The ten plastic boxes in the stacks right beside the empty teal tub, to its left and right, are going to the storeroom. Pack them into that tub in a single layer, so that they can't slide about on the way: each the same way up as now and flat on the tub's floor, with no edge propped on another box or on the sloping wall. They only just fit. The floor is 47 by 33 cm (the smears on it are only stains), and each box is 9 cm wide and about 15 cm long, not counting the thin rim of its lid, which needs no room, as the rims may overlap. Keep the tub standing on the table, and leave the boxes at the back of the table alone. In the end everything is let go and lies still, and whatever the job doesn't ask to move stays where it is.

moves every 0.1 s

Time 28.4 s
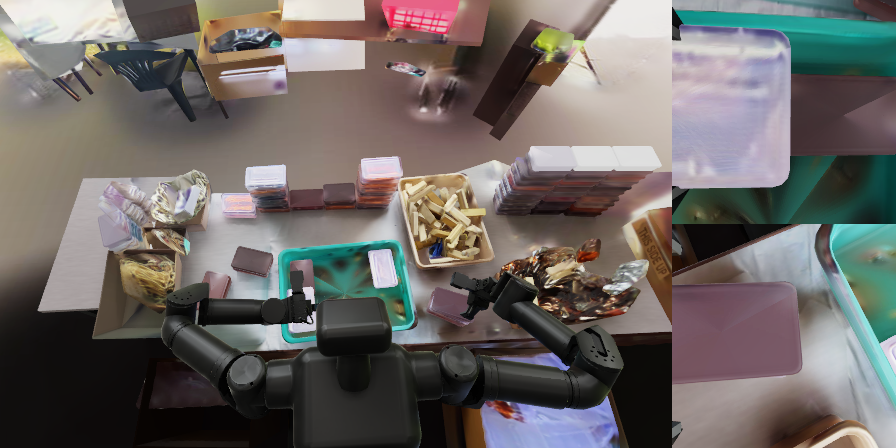C563 R620816331482598508536499593107e646710261 L471828326497598520599500513090e398735297

R493513500 L501516499
R494513500499498500500 L501516498
R494513499 L500516498
R494514499499498500500 L500516498
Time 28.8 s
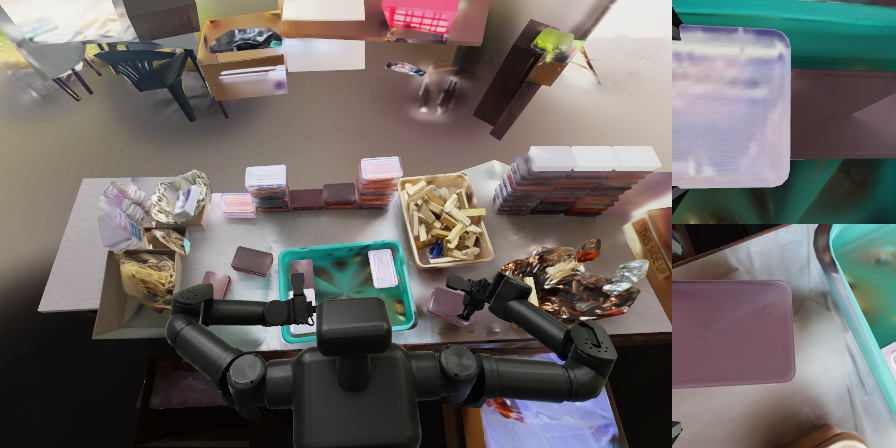C563 R618821331481598508534499594107e646711265 L471834326497598520599500513090e400738297

R494514499499497500500 L500516498
R494514500 L500515498
R495514500 L500515499
R496514499 L500516499
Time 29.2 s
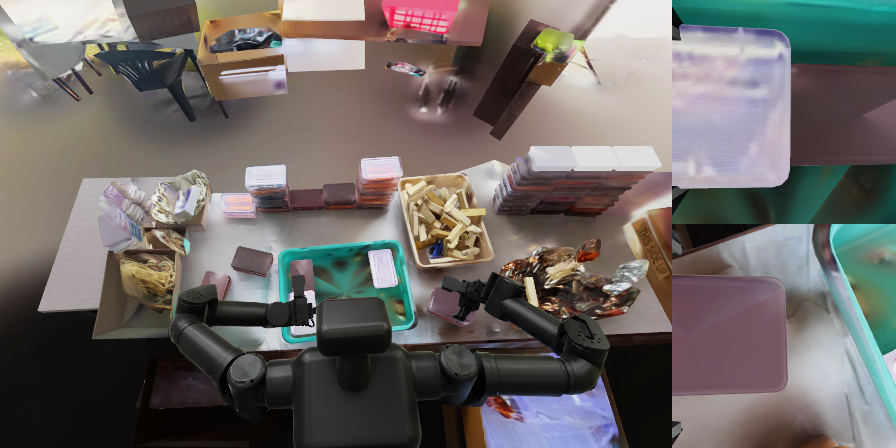C563 R616826332481598507532499595107e646713269 L471840326497598520599500513090e401740298

R498514498 L500516499
R498515498 L500516498
R499514498 L500515498
R499513498 L500515498
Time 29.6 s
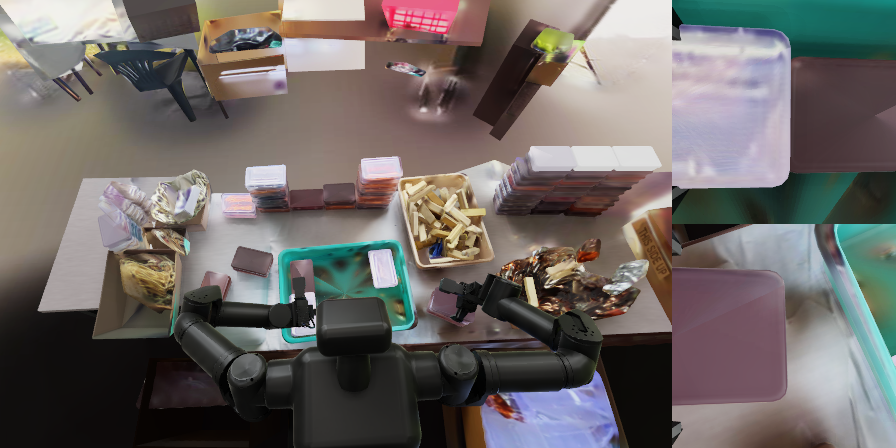C563 R615831332481598507532499595107e645715272 L471846326497598520599500513090e403743299

R500511499 L500516498
R500509499 L500516498
R500504499499499500468 L500514498
R499501498499499500468 L500513499
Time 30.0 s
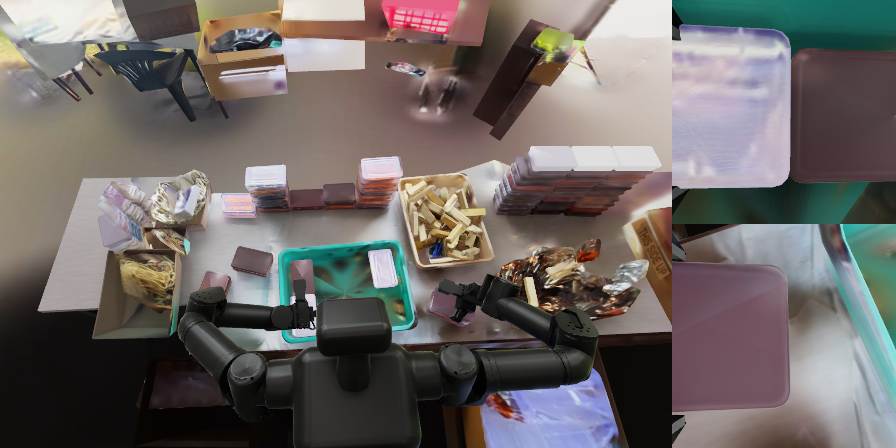C563 R615834332481598506531500595095e645716274 L471852326497598520599500513090e405746299

R499499499500500500474 L500510499
R499499499500500500486 L500507499
R500495499500500500486 L500504499500500499514
R499491500500500500485 L500502499500500499505
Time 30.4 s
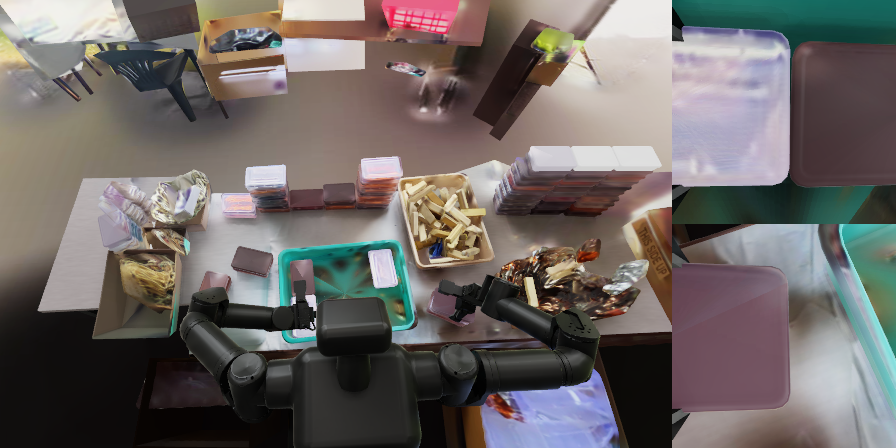C563 R615833331481598506531500595090e645715273 L471854326498598520599500512094e406747299

R496488502
R494488503500501500490 L499501499
R490487503500502500490 L499496499
R487487503500503500490 L499491499
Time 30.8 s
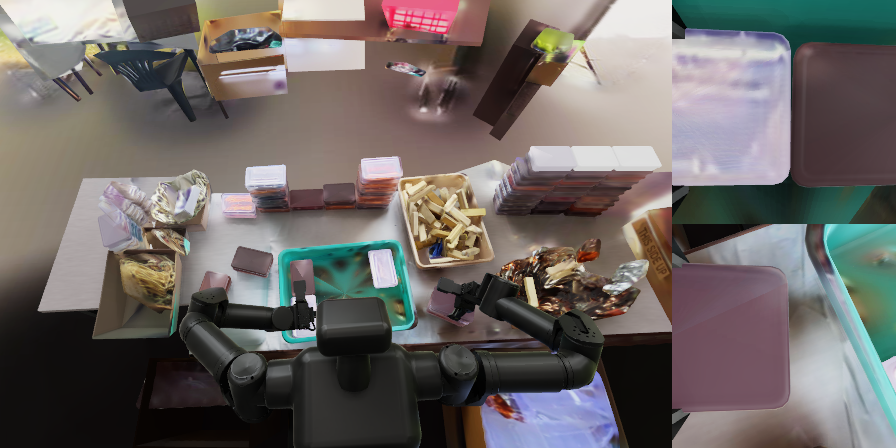C563 R612828331482598506533501594090e645714272 L471853325498598520599500512095e406746299

R477482505501508501490 L500483500
R470478506501512501490 L500478501
R465475506501514500490 L500476501
R464475507501516500490 L500476501
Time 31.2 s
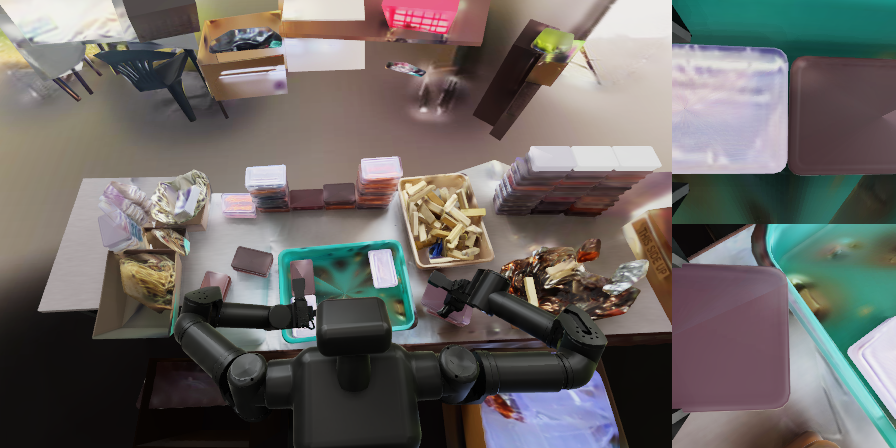C563 R601821331483598509551501586090e645714274 L471845325498598519599500513095e403743298

R462474507501516501490 L500476501500500500512
R464474508501516500490 L501476502501500500512
R464475508501517500490 L501476502501500500509
R464475509501517500490 L500476502
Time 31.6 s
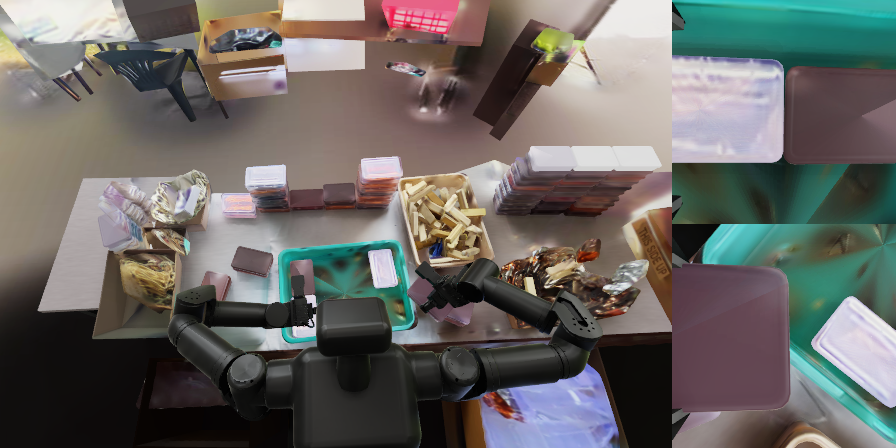C563 R586811332486598513572501569090e643714281 L471836325497598520599500513106e400739297

R467476508501516500490 L498476503
R467477507501516500490 L497476505
R473479505501513500490 L495477507
R479481504500509501490 L494479509500499500500
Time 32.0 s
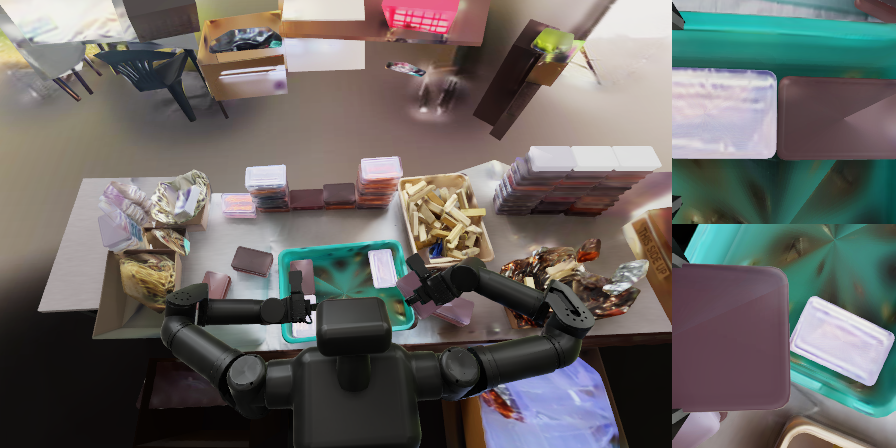C563 R575803334490598516585500552090e642714287 L469828326497598519599500513106e397734296

R489488503500504501490 L495487506
R496495503 L499494503
L500499500
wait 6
L497501505500498500500e500500500
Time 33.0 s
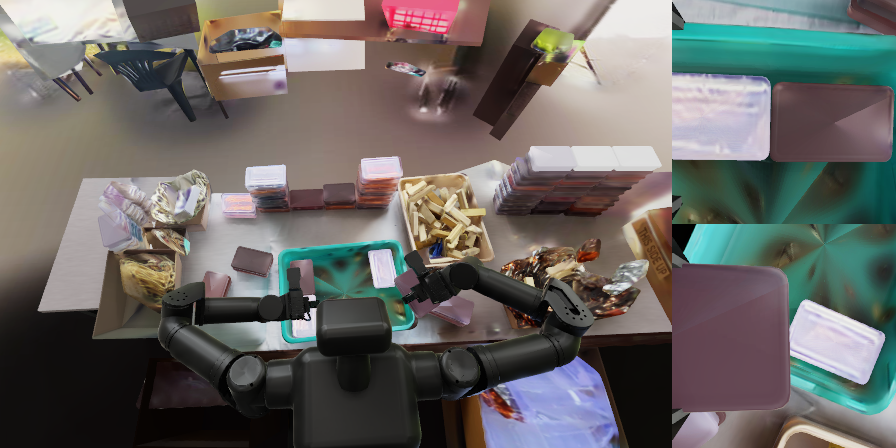C563 R573800335490598517586500551090e641714288 L469826328497598519599500514106e396733296

L489504518500492501500e501501501
L477508536501484503500e503502503
L466510551501477504500e505503506
L457510559501472504500e506503507
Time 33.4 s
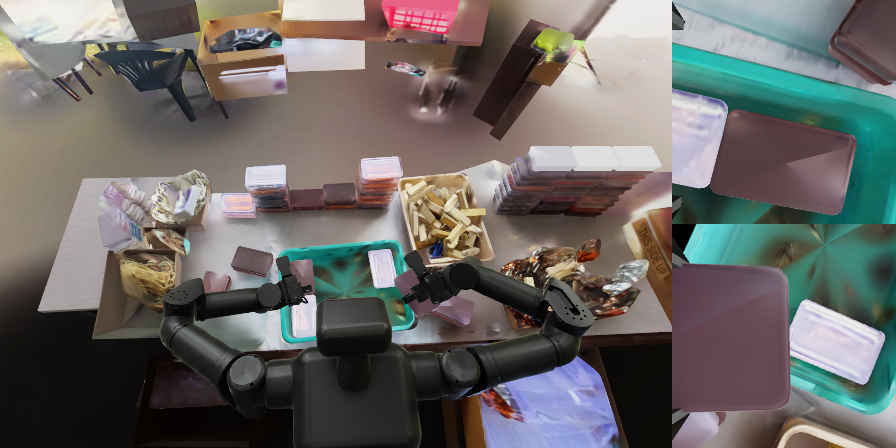C563 R573800335490598517586500551090e641714288 L458829343489598517592504538106e397733297

L448507565502467503500e507503507
L443503564502464501500e507503507
L441499560503463500500e507503507
L443497552503464499500e507504507
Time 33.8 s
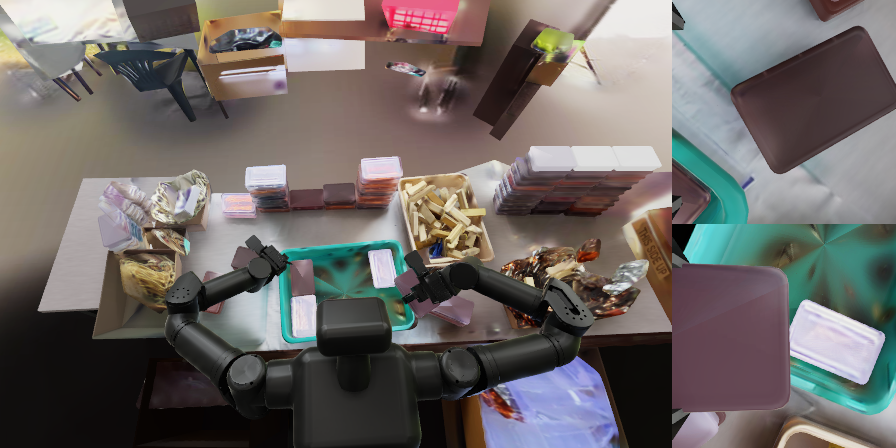C563 R573800335490598517586500551090e641714288 L435829366480597511562503578106e400734300

L448496540502467498500e507504507
L455496530501471497500e506503505
L465497520501478497500e505502504
L479499511501487499500e503502502
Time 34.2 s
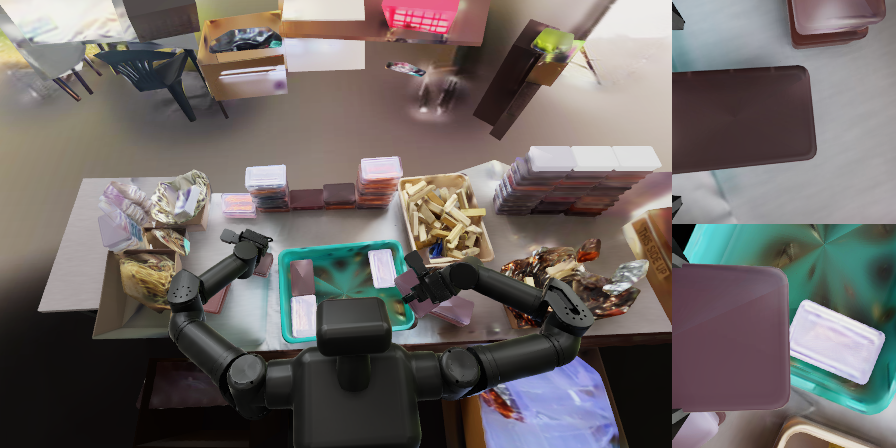C563 R573800335490598517586500551090e641714288 L418827377481598506530500595106e402735302

L492500504501495500500e502502501
hold
hold
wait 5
R497503501501502500490e499502502
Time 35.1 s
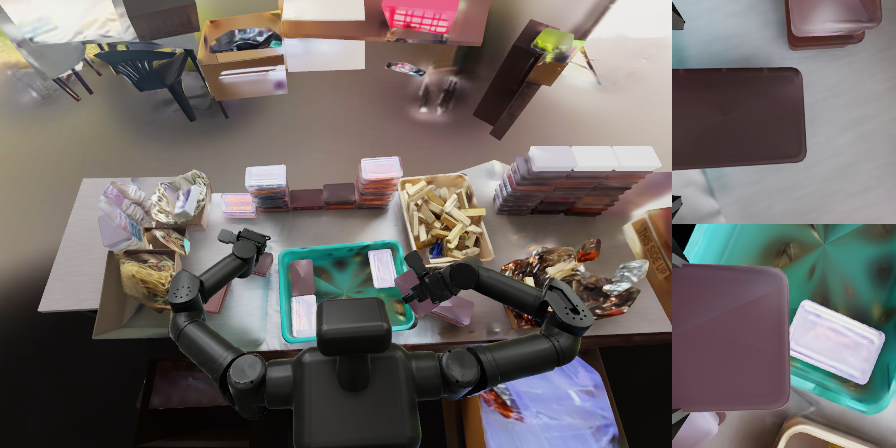C563 R573800335490598517587500550090e641715289 L417828378481598506528500596106e402735302

R491512506501505500490e497508508
R484524508501509500490e493516515
R478535507501513501490e489525519
R475542501500516501490e487533517
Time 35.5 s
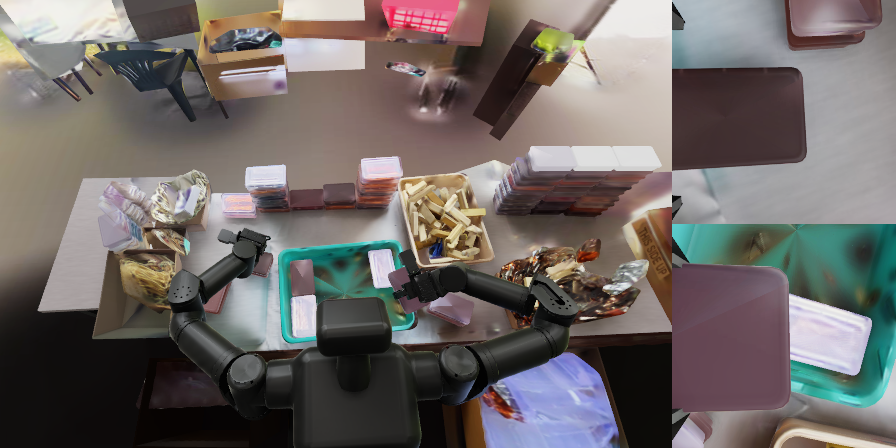C563 R566810340492597523593499536090e638721294 L417828378481598506528500596106e402735302

R474545494498517500490e485539514
R476543487496517500490e484539509
R481536484496515501490e487533503
R490524487497509500490e492521499
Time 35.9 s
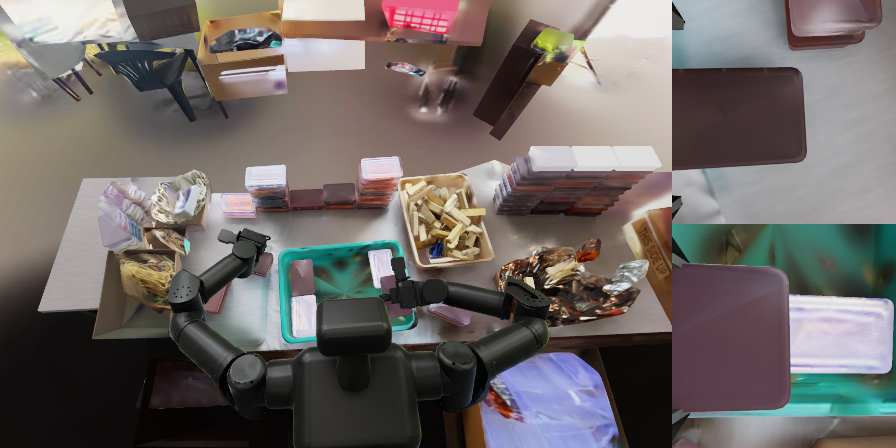C563 R558824337497598521599500515090e633734297 L417828378481598506528500596106e402735302

R496511492498504500490e497510499
R499503497
hold
hold
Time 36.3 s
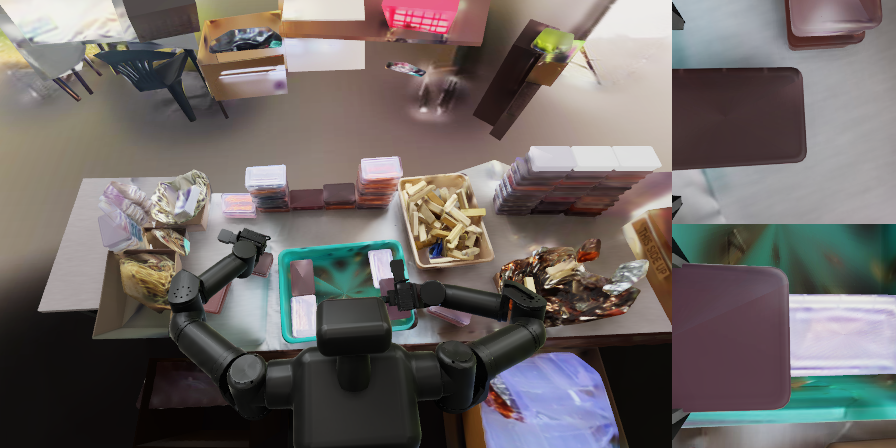C563 R558826336497598520599500512090e632736297 L417828378481598506528500596106e402736302

hold
R501506500 L497505502500499500500
R501512500 L494510503500498500500
R500516499 L493513503499498500500
R499516497 L493513503499498500500
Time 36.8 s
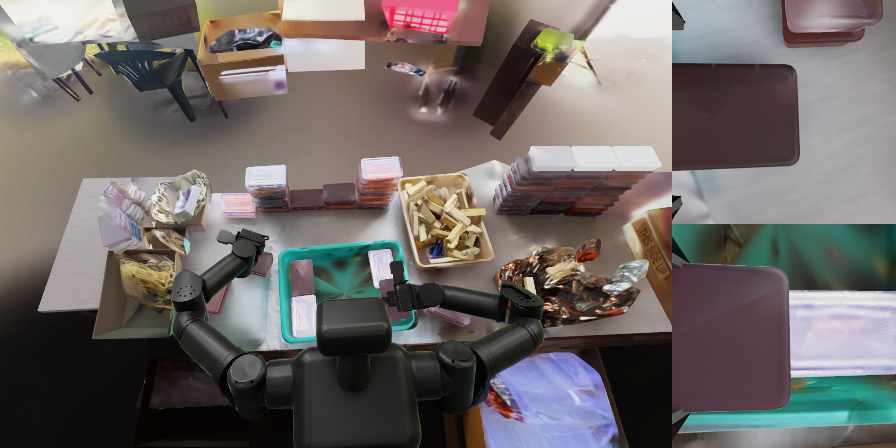C563 R558830336497598520599500512090e631738297 L415831379481598505525500597106e404737303

R500516498 L493513503500498500500
R500516498 L493513502500498500500
R500516498 L494514502e508513500
R500516498 L495514502499498500500e509514500
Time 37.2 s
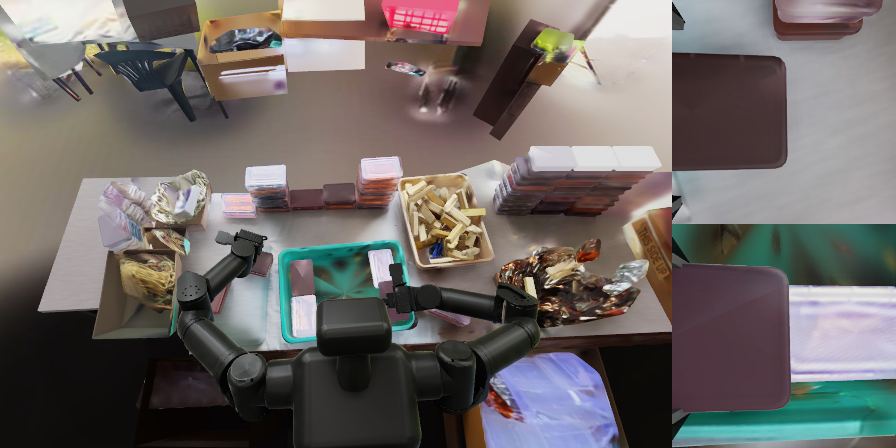C563 R558836336497598520599500512090e630740298 L412836380480598506523499597106e406740304

R500516498 L497516499
R500516498 L498516499
R500517498 L499515500
R500517498 L500514500
